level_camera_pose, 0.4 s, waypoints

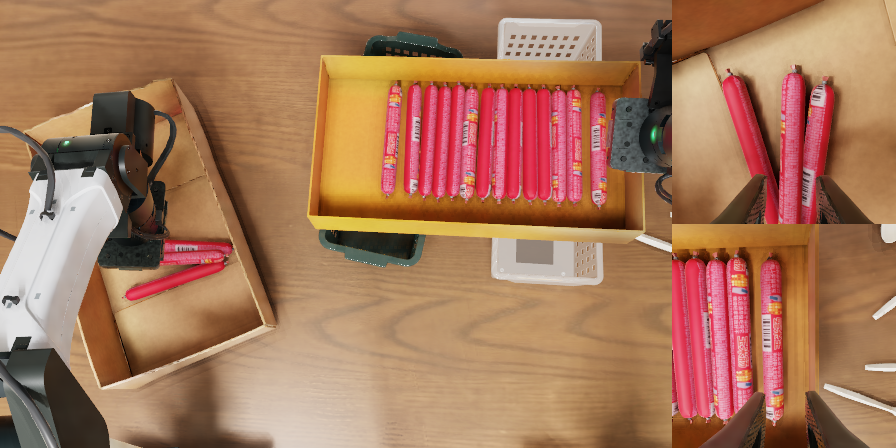R 256 677 237, 2 94 33, 100 1 -8, 20. L -313 781 152, -24 96 -11, -2 11 99, 25. Camera 875, -9 97 22, 100 9 0
R564669309502594533600501492020 L422695288476596489498511599025

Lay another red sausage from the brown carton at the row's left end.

R564669309502594534600501492020 L420707287475594476501525597025
